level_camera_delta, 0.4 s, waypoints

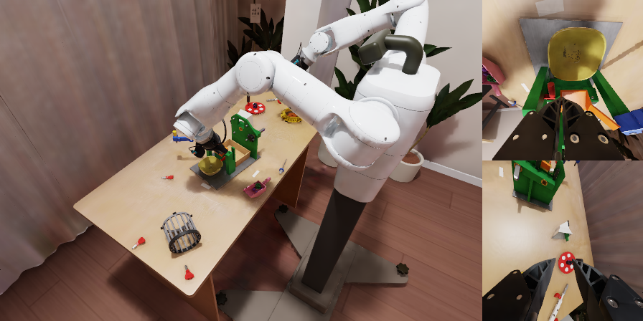R 176 634 1174, -63 78 4, -60 -52 61, 30. L -79 750 840, 33 86 38, -74 -1 67, 2. Camera 856, 0 69 72, 100 0 0

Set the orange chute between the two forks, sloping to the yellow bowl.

R500500500500500500499 L499508501500501500498
